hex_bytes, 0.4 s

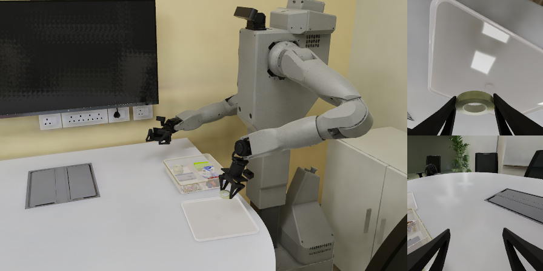R -255 742 1947, -42 9 -90, -91 1 42, 73. L 97 806 1512, -33 94 -3, 62 19 -76, 51. Camera 888, 0 34 94, 100 0 0

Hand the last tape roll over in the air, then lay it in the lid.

8008008008008008002D887F9F48C95FD7B4867935
